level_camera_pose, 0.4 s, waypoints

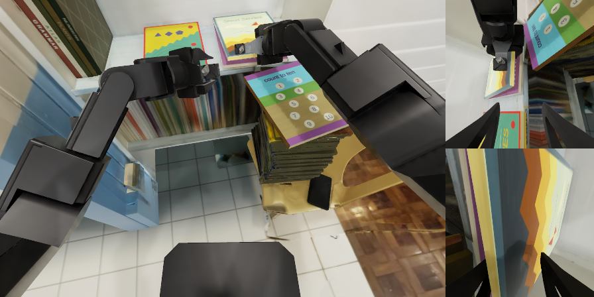R 117 390 593, -18 62 76, -14 -78 61, 50. L -34 332 416, 65 39 65, 13 79 -60, 50. Base. Camera 445, -1 87 50, 100 1 0
R529597398482562576486422561050 L492583354565539565513579440050 B500500500

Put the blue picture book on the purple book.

R530596391482563575486422562050 L492583354564540566512579440050
